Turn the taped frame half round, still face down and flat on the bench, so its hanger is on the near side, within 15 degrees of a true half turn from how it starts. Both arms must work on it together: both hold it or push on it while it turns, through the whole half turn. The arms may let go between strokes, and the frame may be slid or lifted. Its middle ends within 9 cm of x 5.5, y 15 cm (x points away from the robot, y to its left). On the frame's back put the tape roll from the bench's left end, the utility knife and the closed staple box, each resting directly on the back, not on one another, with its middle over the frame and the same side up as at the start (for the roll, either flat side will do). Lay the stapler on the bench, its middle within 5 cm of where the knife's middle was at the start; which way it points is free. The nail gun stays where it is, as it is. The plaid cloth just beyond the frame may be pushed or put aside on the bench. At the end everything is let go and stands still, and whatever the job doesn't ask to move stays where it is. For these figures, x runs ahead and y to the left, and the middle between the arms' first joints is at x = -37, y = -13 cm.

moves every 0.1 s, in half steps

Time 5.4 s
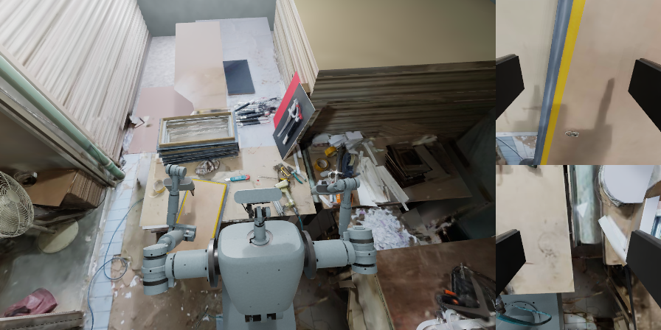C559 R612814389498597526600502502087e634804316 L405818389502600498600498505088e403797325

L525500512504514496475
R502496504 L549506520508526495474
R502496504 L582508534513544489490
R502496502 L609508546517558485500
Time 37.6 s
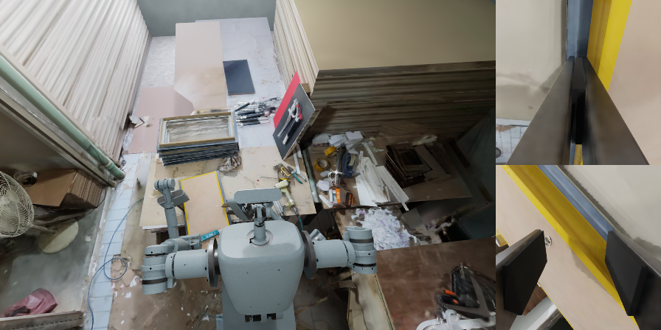C559 R467827369435572525553567448050e583808303 L400833371517598493594486531000e411805309

R470490466 L498500528504506502500e503494516
R482498473e502500502 L494498526504506502500e503494516
R483498481500498502500e503500508 L500498526504506500500
R483498481 L498500528504506500500
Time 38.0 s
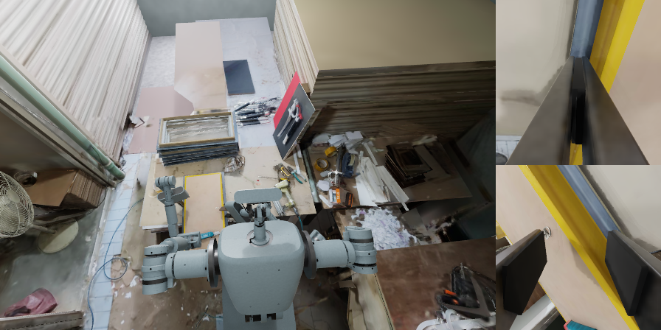C559 R464827363434571524554567449050e583808302 L399833377515599496596487526000e410804312

R471490480502498504500 L500500528504506500500
R477494482502498504500 L498498526504506500500
R489498489e505500508 L499498514
R471488486502498506500 L499500514502502500500
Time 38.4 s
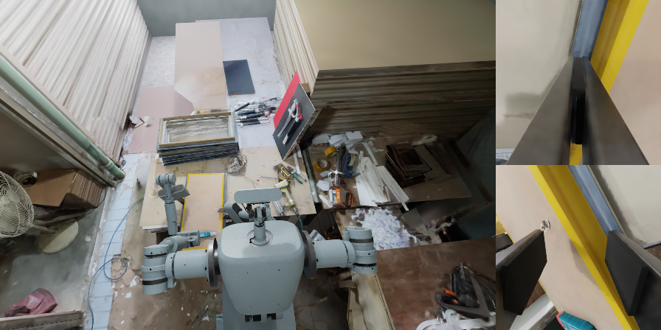C559 R462827361433570524554568450050e583808301 L398833381515599498597486522000e409803314

R481494489 L499500518504504500500
R475484492 L501500512
R508466495 L480472504
R538440495e517504511 L462442503
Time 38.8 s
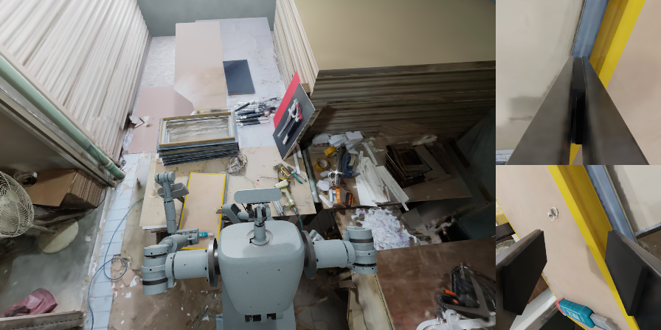C559 R461822358432570523554569451050e582808301 L397829383516599498597485520000e407801317

R526462500e515502509 L470460504
R506492502 L492490503
R500502500 L502500498
R498500502
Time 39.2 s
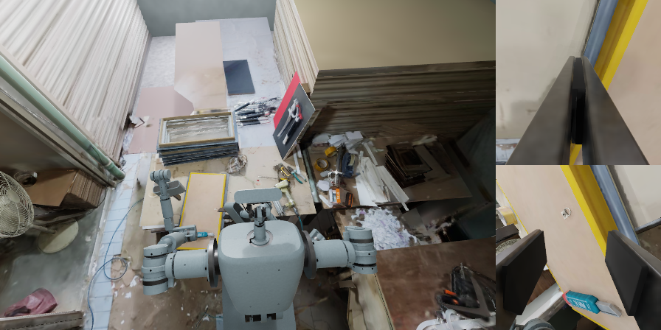C559 R463818359431569524553569451050e583808303 L394825384515599499597485520000e405799319

hold
hold
hold
hold
R521494516506494496520 L485494515502500502540
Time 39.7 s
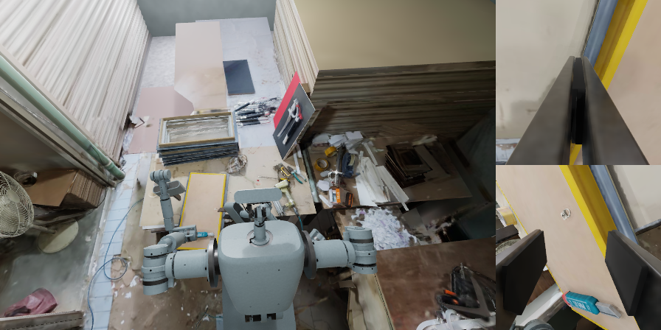C559 R464818359432569523554569452057e584808305 L394825384515599499597485520007e404799320

R544488529511490491520 L468490528502502504540
R572482554517484483505 L444486546503506508532
R595478569522476478500 L427482561507508511511
R610480584524476476500e534490557 L415486568509508513500
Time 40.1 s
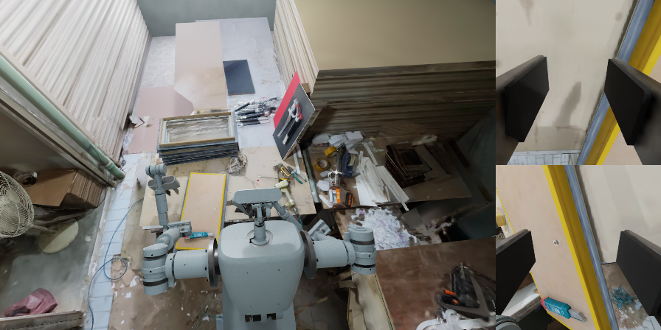C559 R481815371439575523569566471070e592806318 L382823395509600503598491515046e396794325

R614484589526478476500e529492536 L410492572509508513500
R614492585522480478500 L417500566507508513500
R618496587522480478500 L423504560505506510500
R618498587522480476500e544490531 L445506542503504508500
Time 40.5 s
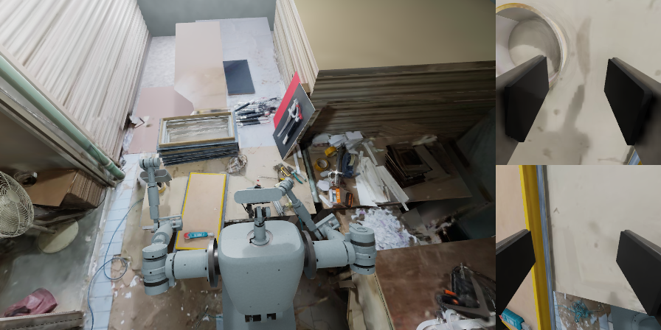C559 R502814386446580526582557492070e602804327 L366823408502600507600497509046e386788330

R618498585524478476500e533494518 L462506529504504506500e464480503
R614498585522478478500 L481502515e470488498
R618502585522476476500 L494500502
R618500585524476474500e549488518
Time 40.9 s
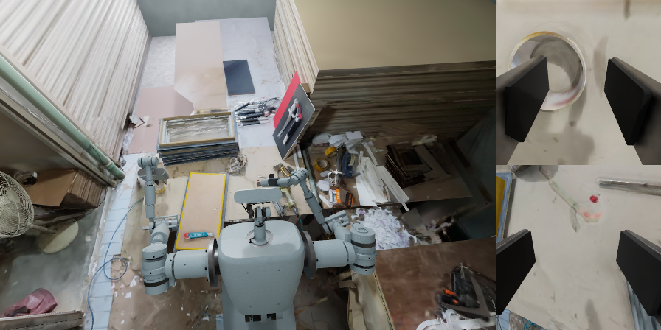C559 R531813407458584533591537521070e615801334 L361823412499600509600500507046e381785330

R622502587524476474500e538494505
R612514581522478476500
R614524581524478476500
R607532572522478478500e545500485 Le484494497
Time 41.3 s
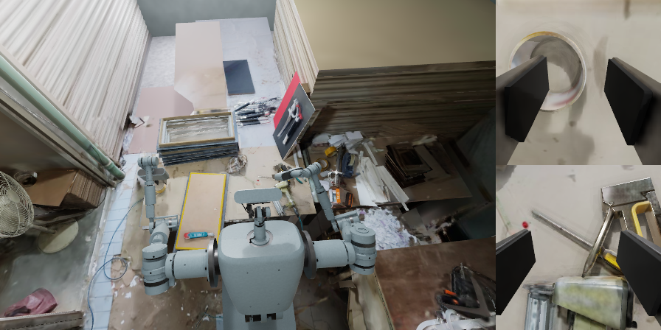C559 R554816424466584542589514543070e627799335 L362823412499600509600500507046e381785330

R599540566518482479500e524506476 Le482494495
R569530547513488485500
R546526530509492489500
R523514516504496494500e495506490
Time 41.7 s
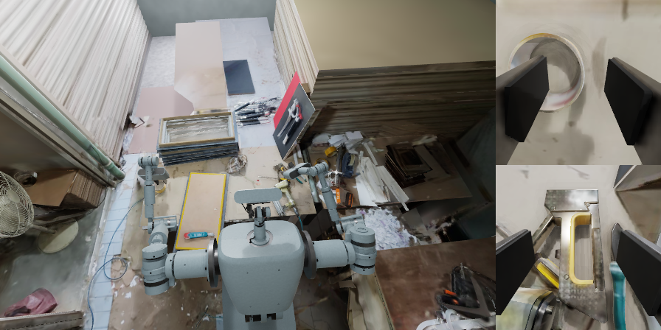C559 R567822433470583547586501551070e631799333 L361823412499600509600500507046e379785329

R508504503e484508493
R496500498
hold
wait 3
R494516506 L502516494
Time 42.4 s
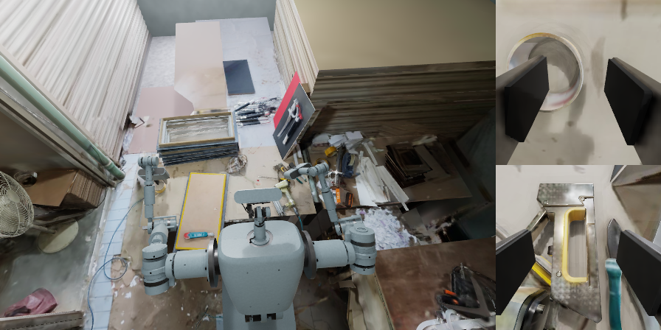C559 R568823434472583547586500551070e629800331 L362824412499600509600500507046e379785329

R485530511 L507534490
R487538511 L505542490
R491538509e459516481 L502540494
R496530506e453516478 L502532498
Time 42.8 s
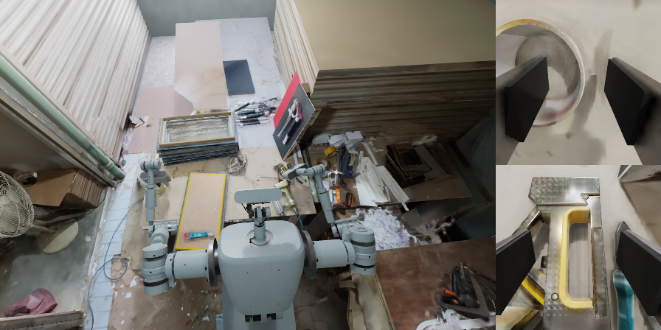C559 R566830436472584547586500552070e625802329 L362831411499600509600500508046e380788325

R492524501 L500526498
R496512500498500502460 L500512498500500500460
R500506498498500500460 L500504498500500500460e490498497
R500500500500500500460 L500500500500500500472e490496499
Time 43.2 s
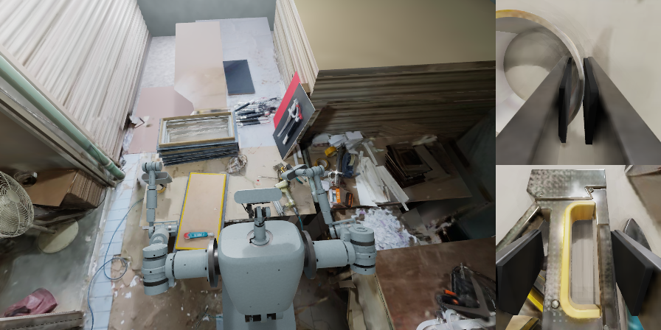C559 R565833437471584547586501551054e622803328 L363834411499600509600500508007e380788324

R500500500500500500460 L498500500498500500492
R500500500500500500460 L500500500500500500495
L500500500500500500495
L500502500500500500495
